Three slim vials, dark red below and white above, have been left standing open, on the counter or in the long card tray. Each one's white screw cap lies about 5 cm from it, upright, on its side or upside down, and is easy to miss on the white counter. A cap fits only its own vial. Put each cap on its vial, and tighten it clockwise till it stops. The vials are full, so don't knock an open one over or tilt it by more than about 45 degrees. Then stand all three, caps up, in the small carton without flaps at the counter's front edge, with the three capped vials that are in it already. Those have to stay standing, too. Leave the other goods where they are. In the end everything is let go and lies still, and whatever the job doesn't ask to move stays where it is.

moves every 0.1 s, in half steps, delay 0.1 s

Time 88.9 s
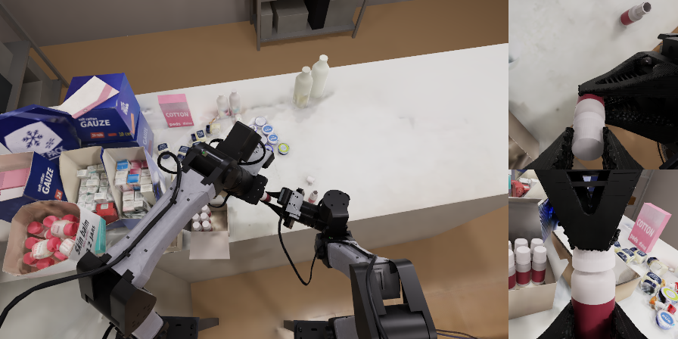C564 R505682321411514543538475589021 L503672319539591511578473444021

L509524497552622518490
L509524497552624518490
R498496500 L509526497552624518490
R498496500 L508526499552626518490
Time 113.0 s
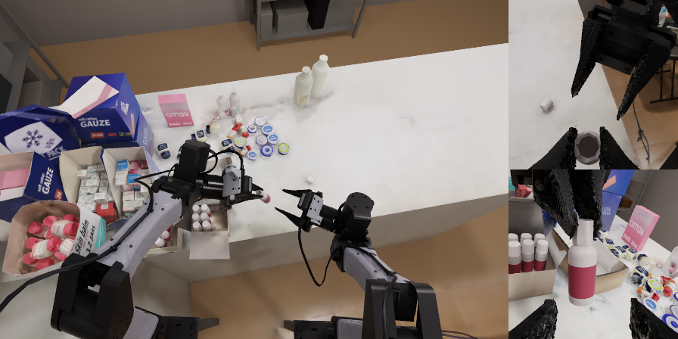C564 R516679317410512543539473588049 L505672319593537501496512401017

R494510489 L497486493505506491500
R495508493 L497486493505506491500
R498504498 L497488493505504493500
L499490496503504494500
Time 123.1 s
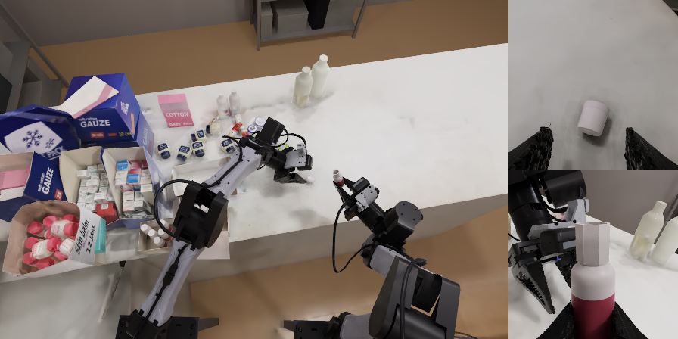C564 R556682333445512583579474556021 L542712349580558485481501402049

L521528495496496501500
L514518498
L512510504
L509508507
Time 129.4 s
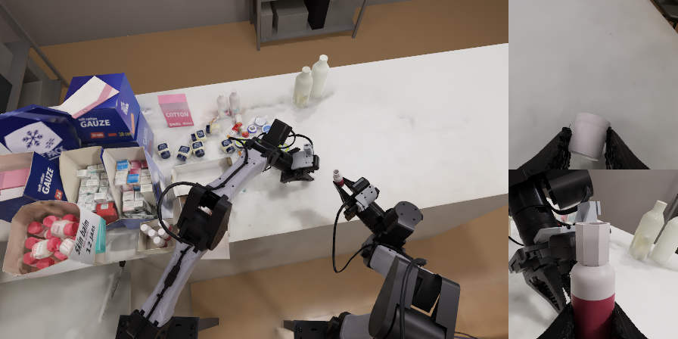C564 R556682333445512583579474556021 L546711347581558486485498401024

L498420540527456496490
L501394549532448491490
L494400542528446488490
L492414541524446486490
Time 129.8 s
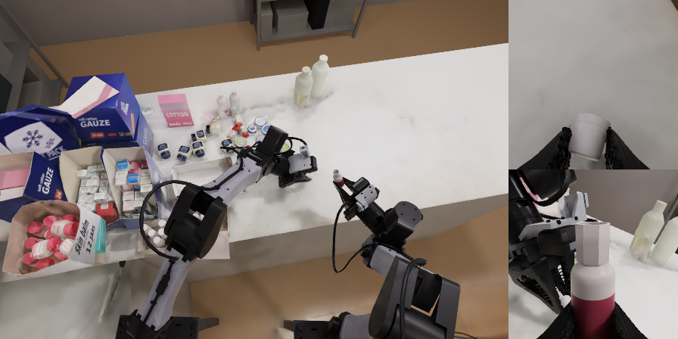C564 R556682333445512583579474556021 L543707347581559502502501400024

L487444534518450487490
L483466530512454488490
L484478524510460489490
L487478520509466491490
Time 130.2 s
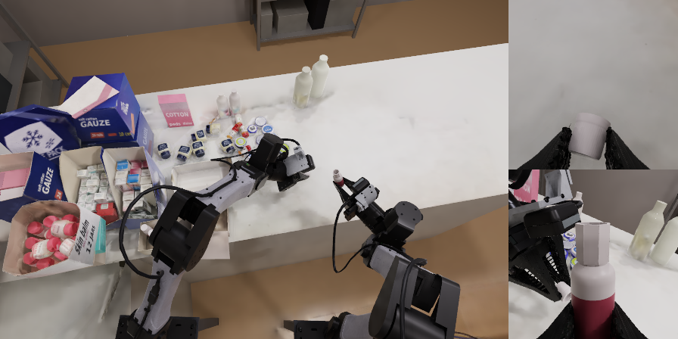C564 R556682333445512583579474556021 L540705347581556519522502402024

L491490519509474495490
L493504517507480497490
L496512516506486499490
L494524513506490501490
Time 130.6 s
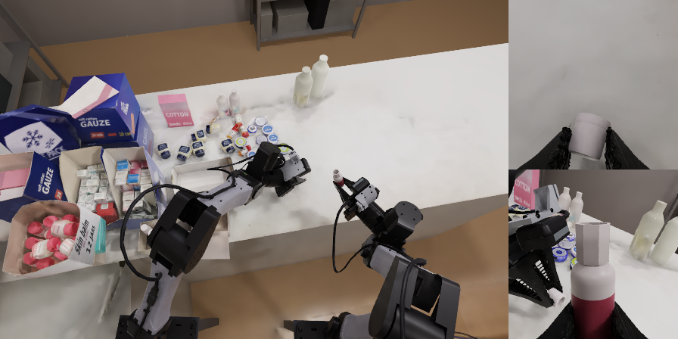C564 R556682333445512583579474556021 L538709347579556524530500404024

L493534509503492505490
L490548502499492508490
L490552500496492510490
L488556500495494509490
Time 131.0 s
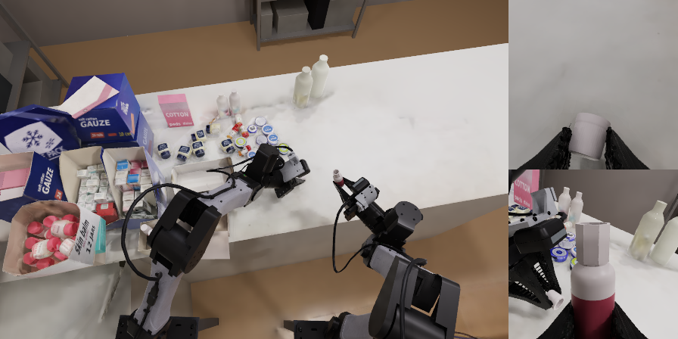C564 R556682333445512583579474556021 L537710346580555525530499405024

L490546502497494508490
L491538503499494508490
L491532505499494506490
L493530505499494506490
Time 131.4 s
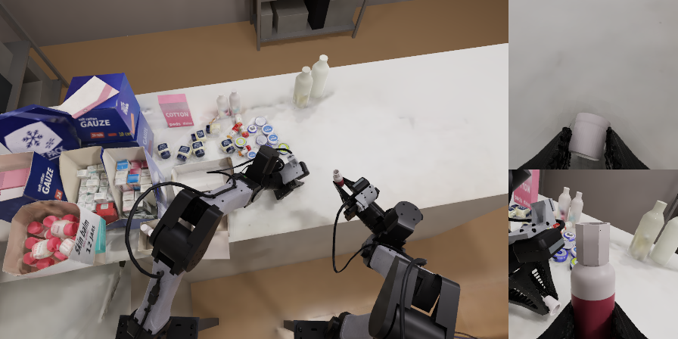C564 R556682333445512583579474556021 L537713346579557524530498405024

L493530505499494506490
L493530505499494506490
L493526505501494506490
L495516505501494504490
L497506506504496503490
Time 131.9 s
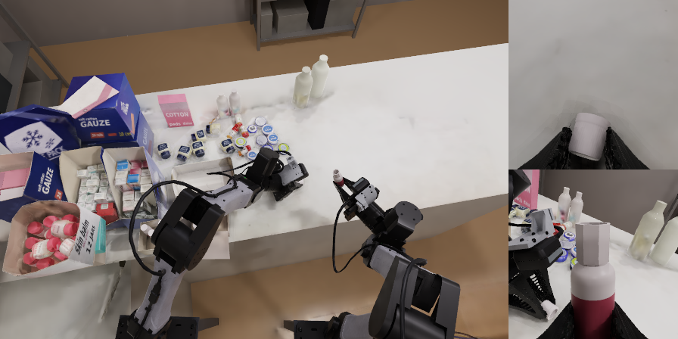C564 R556682333445512583579474556021 L536717345577559524532497405024

L501498506
hold
hold
hold
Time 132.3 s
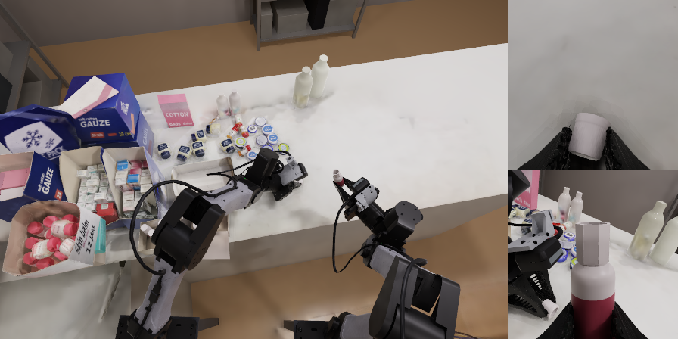C564 R556682333445512583579474556021 L536717346576559526533499406024

hold
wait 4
L500500498500500500520
L500500498500500500520
L500500498500500500514
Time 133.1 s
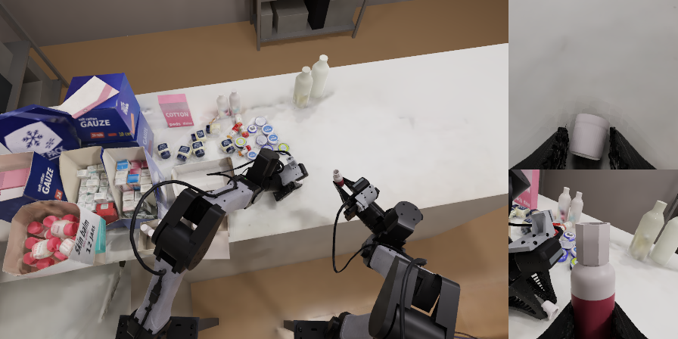C564 R556682333445512583579474556021 L536717346576559526533499406036

hold
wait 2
L494510485492520501500
L490518470485540504500
L492516472486550502500
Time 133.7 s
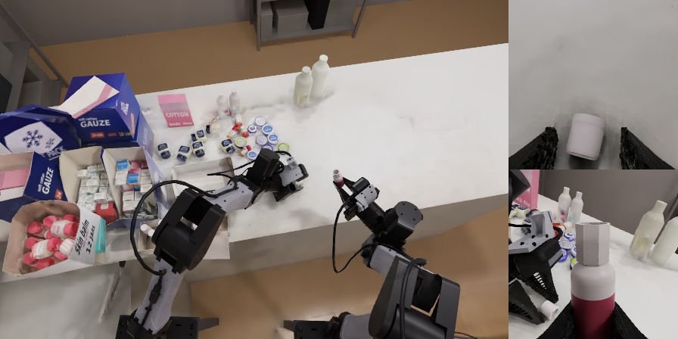C564 R556682333445512583579474556021 L536717345577559524530499405043

L490510476486550502500
L490502488492540499500
L494496497498530498500
L496494497500522498500
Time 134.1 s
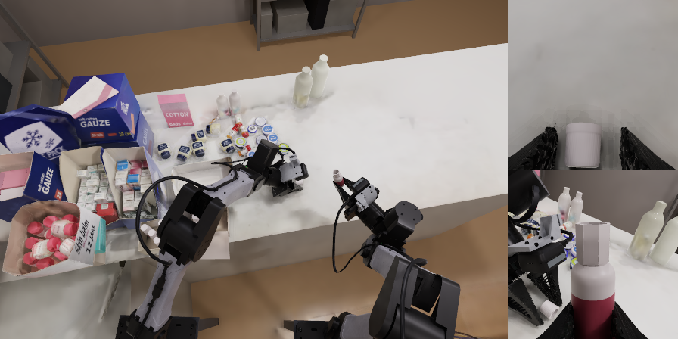C564 R556682333445512583579474556021 L537717346580559508511499401043

L495494495498514500500
L493494495496510499500
L493494495494508499500
L493494495494506499500
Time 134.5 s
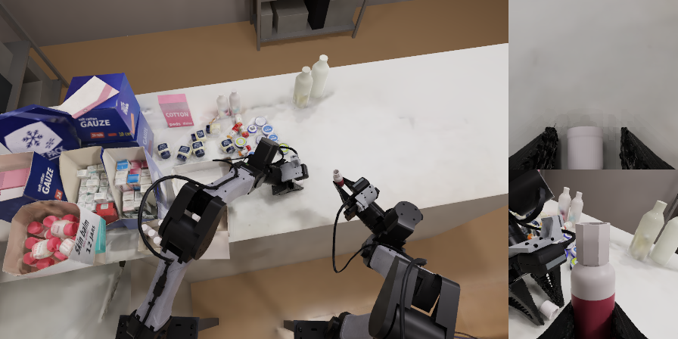C564 R556682333445512583579474556021 L538717346581559506507501400043

L493494495494506499500
L492494497494506499500
L492494497494506499500
L494496499494504499500
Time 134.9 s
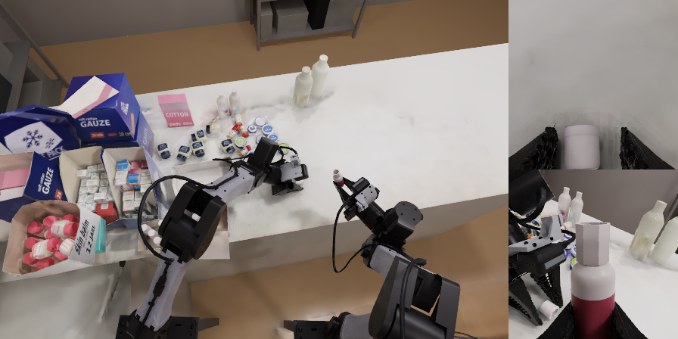C564 R556682333445512583579474556021 L538717345581559504505500400043

L496500497
L499502496
L501502496
hold
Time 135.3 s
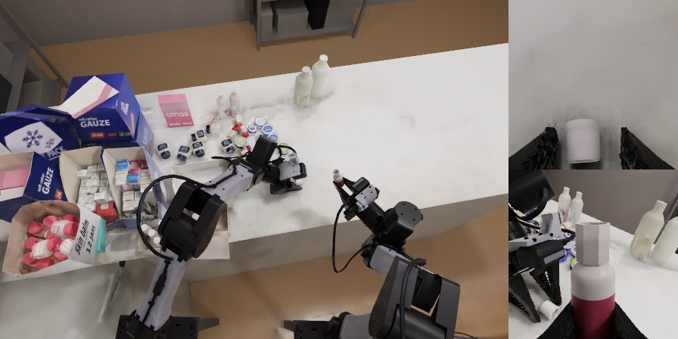C564 R556682333445512583579474556021 L537717345581559501503498400043

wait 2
L499498504502490498500
L495498507502482498500
L495498507502482498500
L495494507502484502500
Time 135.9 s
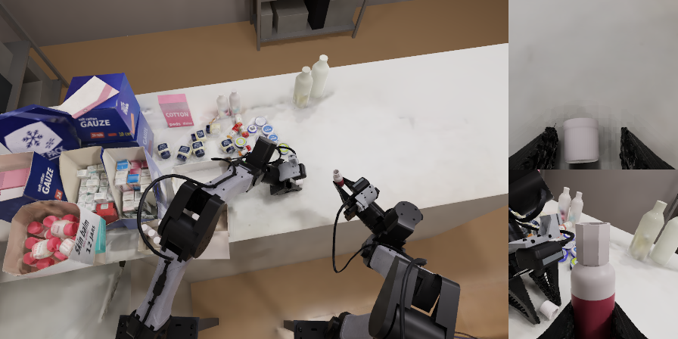C564 R556682333445512583579474556021 L537717345582557502504498400043

L495494507501486504500
L493494505501488504500
L493494505501488504492
L493494505501488506492
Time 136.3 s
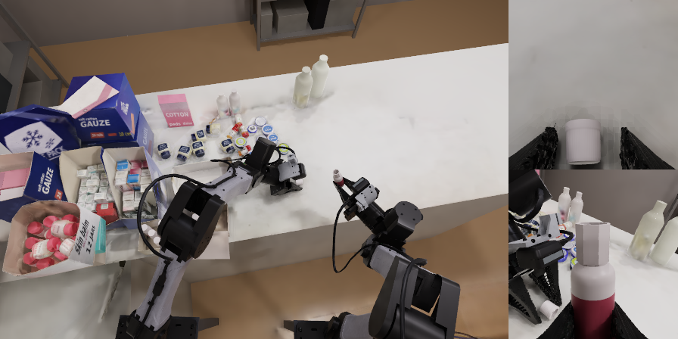C564 R556682333445512583579474556021 L537717346583556504506498400041

L493494505501490506484
L493494503501492504484
L496494501500496502484
L498494500500498500485
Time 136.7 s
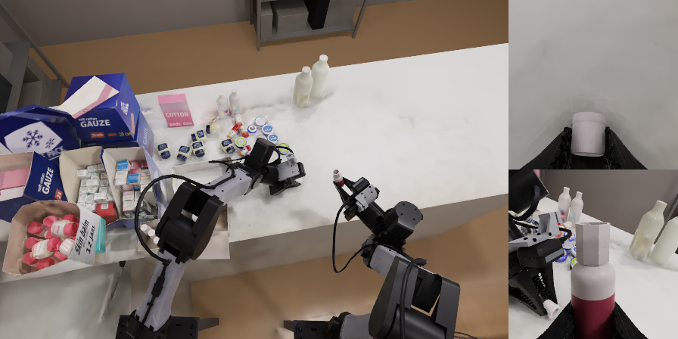C564 R556682333445512583579474556021 L536717347581558508512498401022

L502494500500500500486
L502494500502502500492
L502494500502502500492
L496466499498500502492
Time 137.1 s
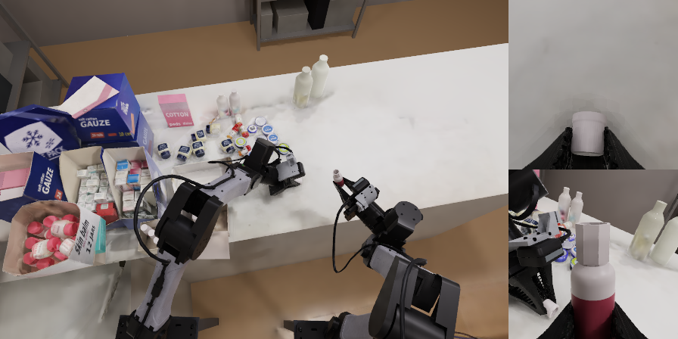C564 R556682333445512583579474556021 L535717347581559509512498401021

L492440501493500503490
R472500500500492500490 L488420500486496500490
R443500499500484500490 L491404507483494495490
R404500495500472500490 L473392516467480491490
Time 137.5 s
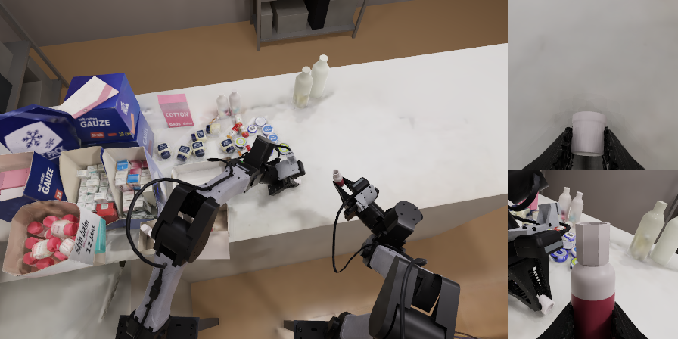C564 R555682333444512582578474557021 L534713345578562506514493401021

R378500491500464500490 L450390523451466490490
R365498483500460500490 L417376526425446488490
R362496477500458498490 L399358523405430485490
R369494470502460498490 L398352508389422483490
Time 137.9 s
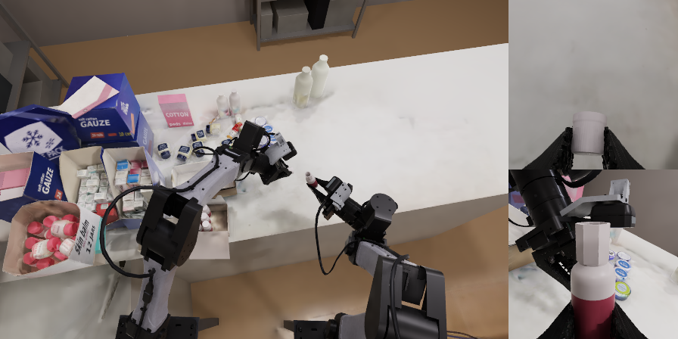C564 R535682331428512569564475572021 L524699349577564509535470411021

R376492465502462498490 L400356491382418480490
R394488463504466499490 L414372466376418479490
R407488463504470499490 L425384448372418478490
R428488469504476501490 L439404426366418479490
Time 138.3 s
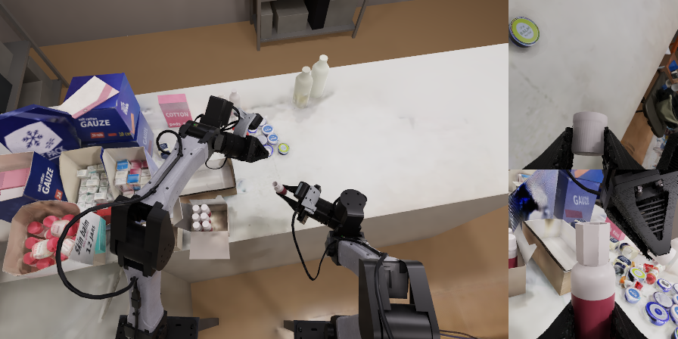C564 R514682325415513551547475585021 L506680351576564511563432461021

R440486472504480501490 L449416411362418479490
R462492482502488500490 L463418399365422481490
R479496491502494500490 L474422391367426481490
R490496496 L492434383377438485490
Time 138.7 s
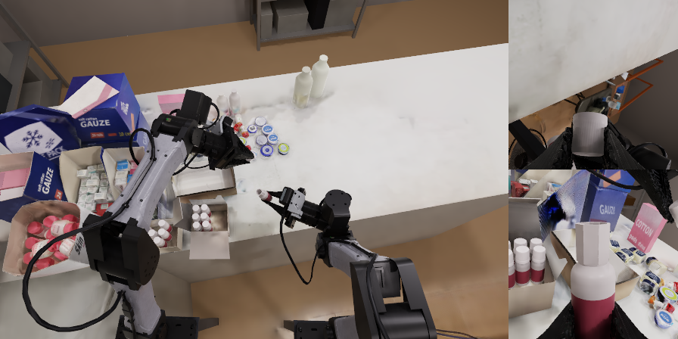C564 R505682321410513542538475589021 L497667340577564505559427533021

R494496497 L502444383385446486490
R494496497 L507458400405454489490
R494496497 L509466416420460492490
R494496497 L514474433440470493490
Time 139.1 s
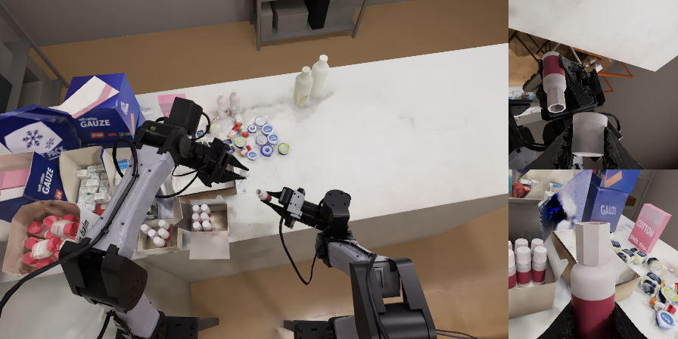C564 R505682321410513542538475589021 L495659325578562498540453578021

R494496497 L517478444453480491490
R494496497 L518496464465488493490
R496496497 L517512480471494493490
R498496500 L516512488479498493490
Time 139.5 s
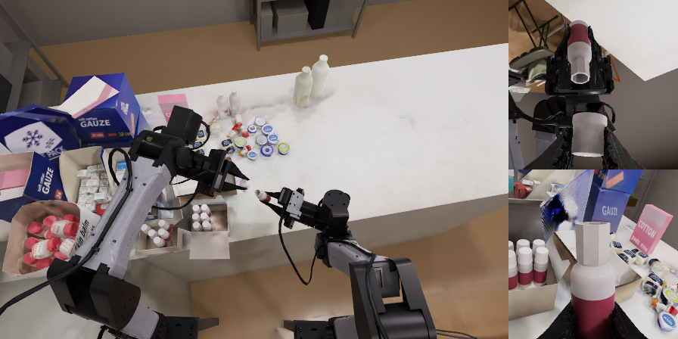C564 R505682320410513541537475589021 L495658318578562495530470591021

L515506492485502492490
L515502494489504490490
L515500494491504491490
L515500494491504491490
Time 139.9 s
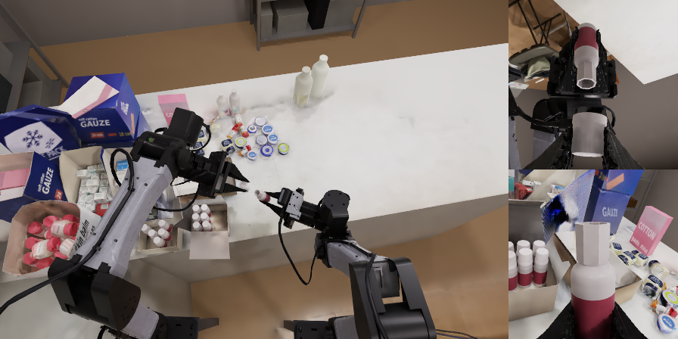C564 R504682320410512541537474589021 L495659318578562494528473592021

L515500494491504491490
L522518503493504491490
L524538512497502493490
L521542509
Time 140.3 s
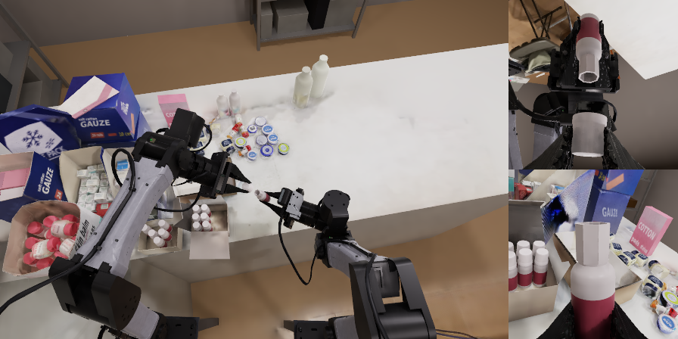C564 R504682320410512541537474589021 L497659317580560492529475593021

L515532510498500498490
L510514514
L508506513
L506506513
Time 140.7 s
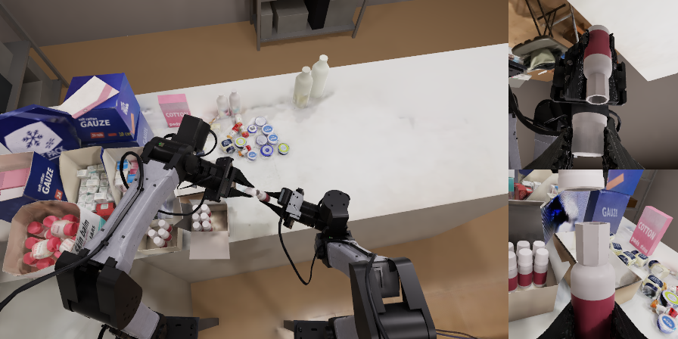C564 R504682320410512541537474589021 L499663316580560490529477593021

L506508511
L504508511
L504508511
L505508509
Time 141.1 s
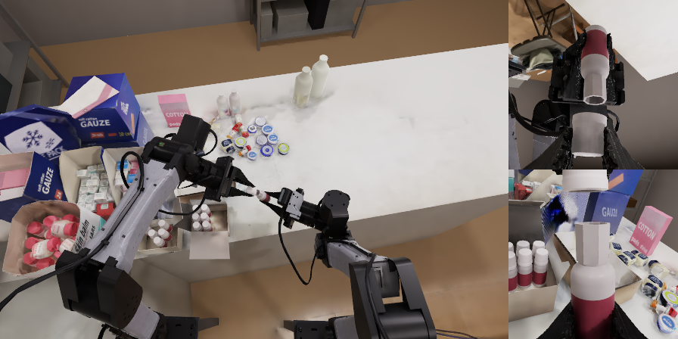C564 R504682320410512541537474589021 L499663317580559490528477593021

L503504505
hold
hold
hold
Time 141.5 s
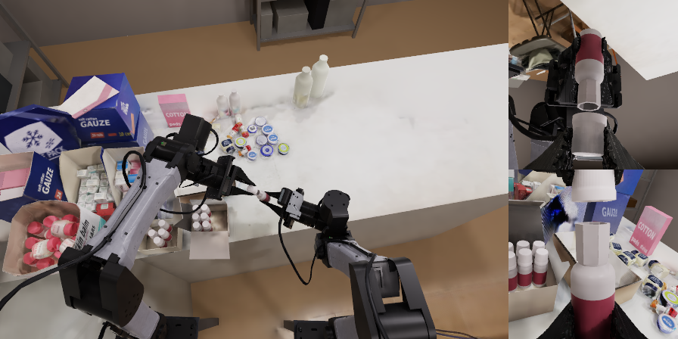C564 R504682320410512542537474589021 L499664318580559490528476593021

hold
L505502497
L509504495500500498490
L509504495
L506498499
